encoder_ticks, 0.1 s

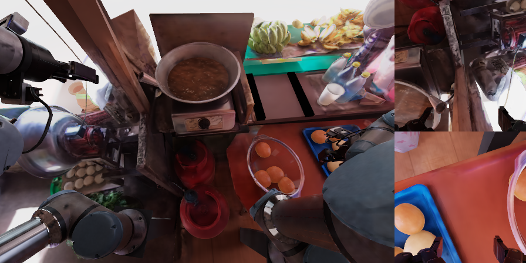R joints 43 -93 136 -131 -94 -40, 327 -486 140, -7 -1 -100, 12 99 -2, 72. L joints 73 -127 111 -103 -81 -15, 374 371 513, 49 1 -87, -1 100 1, 88. Camera 73 2 843, 45 9 -89, 11 -99 -5
2533,994,3594,561,982,1598,72,2874,606,3315,881,1128,1880,88

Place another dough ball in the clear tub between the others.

2460,1167,3533,429,1014,1729,72,2874,606,3315,881,1128,1880,88
